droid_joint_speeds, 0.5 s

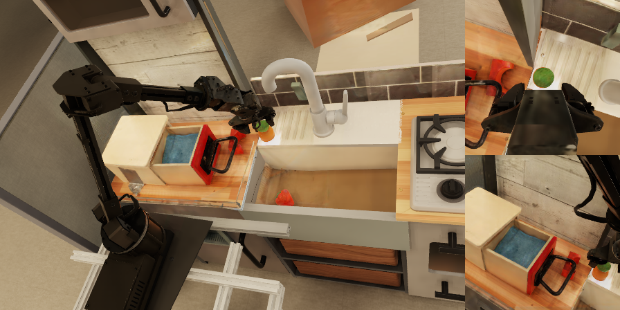R joints -35 25 24 37 31 -86, 311 -165 211, 37 10 -92, 34 -94 3, 50. Camera -187 -506 838, 49 45 -75, 27 -89 -36

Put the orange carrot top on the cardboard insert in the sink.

[0.02, 0.03, -0.03, 0.01, -0.01, 0.02, 0.00]
